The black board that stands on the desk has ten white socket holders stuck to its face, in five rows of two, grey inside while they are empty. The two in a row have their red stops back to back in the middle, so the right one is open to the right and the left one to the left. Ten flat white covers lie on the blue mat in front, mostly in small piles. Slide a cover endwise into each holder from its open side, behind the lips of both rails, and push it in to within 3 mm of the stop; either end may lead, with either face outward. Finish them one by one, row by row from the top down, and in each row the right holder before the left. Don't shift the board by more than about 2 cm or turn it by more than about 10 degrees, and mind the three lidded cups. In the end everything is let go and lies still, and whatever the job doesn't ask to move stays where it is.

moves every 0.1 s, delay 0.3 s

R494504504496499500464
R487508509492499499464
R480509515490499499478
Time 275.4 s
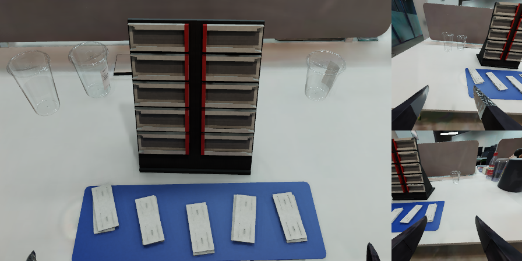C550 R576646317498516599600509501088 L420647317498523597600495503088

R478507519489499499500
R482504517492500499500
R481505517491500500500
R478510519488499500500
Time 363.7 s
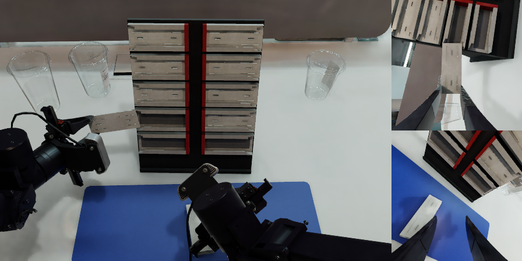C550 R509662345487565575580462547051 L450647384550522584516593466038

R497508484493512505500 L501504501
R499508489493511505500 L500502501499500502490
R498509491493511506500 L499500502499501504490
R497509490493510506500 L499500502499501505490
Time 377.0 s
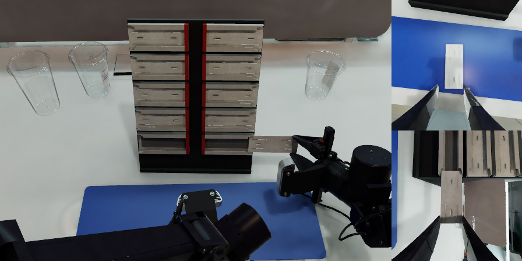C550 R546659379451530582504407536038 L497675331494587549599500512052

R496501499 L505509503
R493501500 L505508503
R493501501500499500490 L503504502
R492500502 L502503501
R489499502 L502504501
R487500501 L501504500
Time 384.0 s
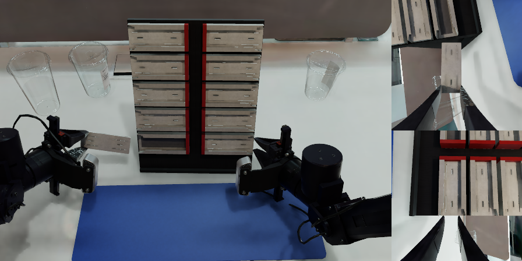C550 R527660381450530581503407536023 L444656381548539579481592466038

hold
hold
hold
hold
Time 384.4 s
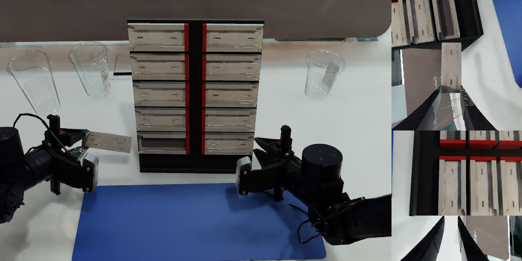C550 R527660381450530581503407536023 L445656381549538578482592466038

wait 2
R502499499 L501500500
R503499497 L502500500
R507497493 L502500500501500501490
R511494489 L503500500
R512490486501499500529 L502500500
R512488485502499500529 L501502500
R512486484502499500516 L503502500
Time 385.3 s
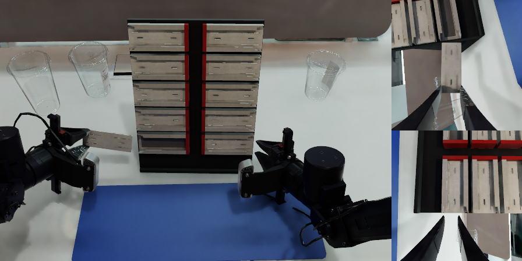C550 R529661379451531581503407538023 L446655381550537578482593467038

R512486483 L506502500
R510487484 L506502500
R509491486 L505502500
R506495491 L503502500
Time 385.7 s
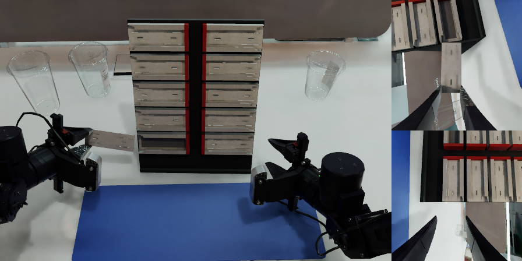C550 R534657373450530581503407537051 L447655381550537578481593468038

R504496494 L503503500
R502498496 L501502501
R502499498
R501500499 L499500501
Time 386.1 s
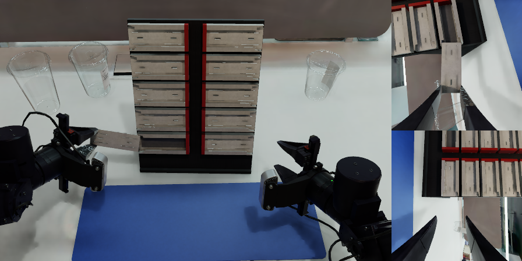C550 R536654369450530581503407536051 L450655381550537578481593468038

R501499499 L499499501
L499498501
L499498501
L500498501
